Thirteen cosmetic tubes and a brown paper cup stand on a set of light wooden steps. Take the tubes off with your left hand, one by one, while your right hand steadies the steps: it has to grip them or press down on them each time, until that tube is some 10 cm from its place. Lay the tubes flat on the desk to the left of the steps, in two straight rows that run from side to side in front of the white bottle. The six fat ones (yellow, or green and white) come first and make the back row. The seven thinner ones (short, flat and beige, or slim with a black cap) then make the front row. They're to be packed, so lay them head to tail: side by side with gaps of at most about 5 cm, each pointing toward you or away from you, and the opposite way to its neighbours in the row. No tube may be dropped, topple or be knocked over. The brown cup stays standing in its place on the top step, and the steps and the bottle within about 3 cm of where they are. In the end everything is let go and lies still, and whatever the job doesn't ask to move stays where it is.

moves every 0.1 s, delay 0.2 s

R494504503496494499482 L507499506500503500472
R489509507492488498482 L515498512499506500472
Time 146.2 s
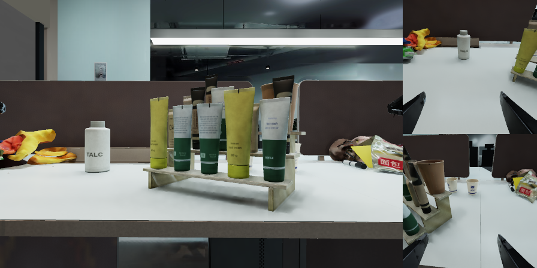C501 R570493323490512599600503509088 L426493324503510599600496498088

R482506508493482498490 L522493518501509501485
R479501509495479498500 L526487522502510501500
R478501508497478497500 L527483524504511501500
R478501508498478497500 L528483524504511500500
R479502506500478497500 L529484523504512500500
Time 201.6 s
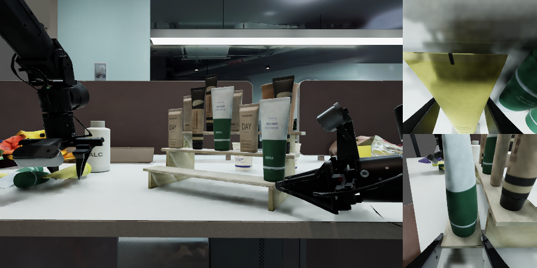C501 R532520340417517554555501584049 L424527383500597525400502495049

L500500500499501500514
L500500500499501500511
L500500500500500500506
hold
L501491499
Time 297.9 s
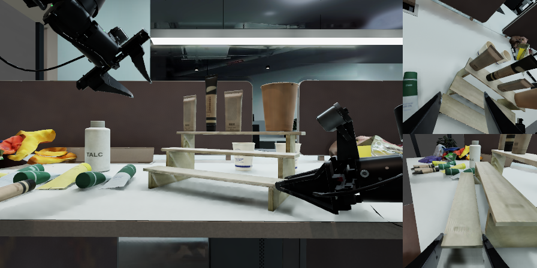C501 R532520340417517554555501584049 L468477378547550573582446484049

L519498515518514511500
L519497515518513511500
L519496515519513510500
L517495513519512509500
L515495512517510508500
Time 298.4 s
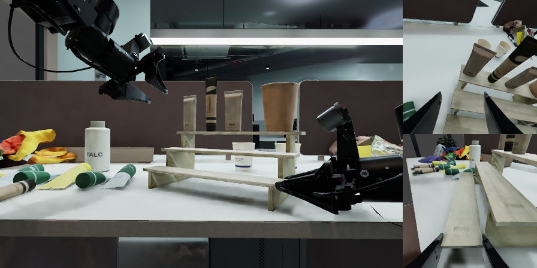C501 R532520340417517554555501584049 L476480384554542572584468456049

L513494510514508507500
L509493506510505504500
L507493505509504502500
L508494506509504502500
L509495506509504503500
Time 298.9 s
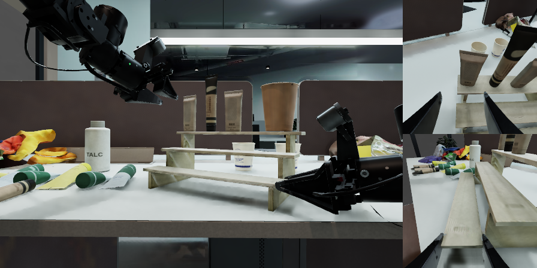C501 R532520340417517554555501584049 L481481388559536572580486441049

L509495506509504503500
L509493506509504503500
L507494505508504502500
L505493503506502501500
L503492502504501500500
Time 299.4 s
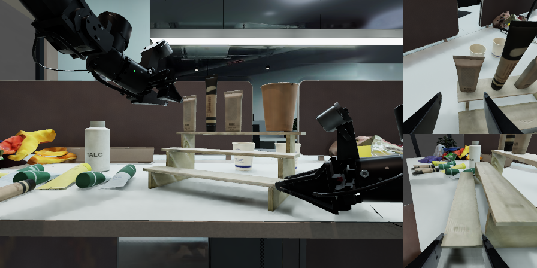C501 R532520340417517554555501584049 L484482390561533572577496436049

L502492502503500499500
L502493501
L502494501
L501495501
L500497501
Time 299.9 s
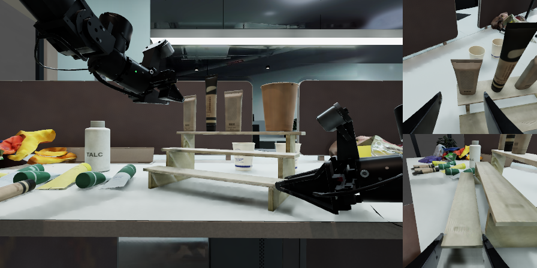C501 R532520340417517554555501584049 L485482391562532572576498435049

L500498501
hold
hold
hold
L508502506501496500500
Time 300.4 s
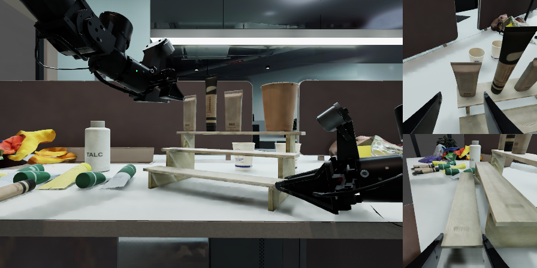C501 R532520340417517554555501584049 L485481391562530572576499435049

L515506512501492500500
L513507509500493500500
L508507510499495500500
L506505513500497499500
L507507511
L507507508
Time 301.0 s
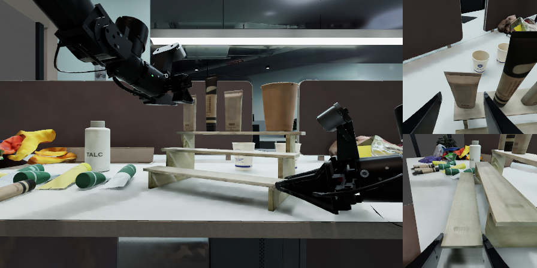C501 R532520340417517554555501584049 L490482395556530577581500441049

L504503505
L503501504
L504501506
L505503506
L504505505499499500500
